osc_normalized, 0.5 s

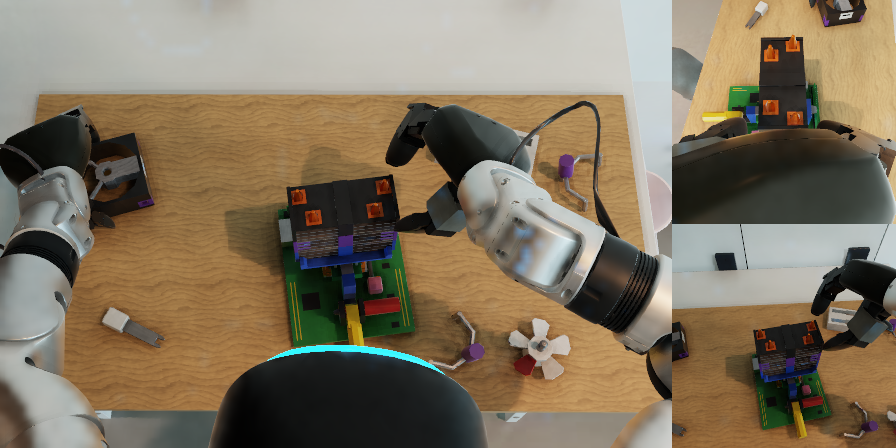R 326 -25 159, -13 65 -75, 98 20 0, 55, tips -32 50 137, -33 114 128, -56 40 57. L 373 291 27, 11 -23 -97, 93 36 2, 85, tips 12 34 132, 10 134 136, 43 42 57. Camera 0 0 859, 38 4 -92, 9 -100 -1

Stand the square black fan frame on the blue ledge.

[0.000, 0.000, 0.000, 0.000, 0.000, 0.000, -0.30, 0.000, 0.000, 0.000, 0.000, 0.000, 0.000, 0.000, 0.000, 0.000, 0.002, -0.004, -0.023, -0.005, 0.005, 0.005, 0.27, -0.012, 0.035, 0.004, -0.004, -0.034, 0.004, 0.000, 0.000, 0.000]
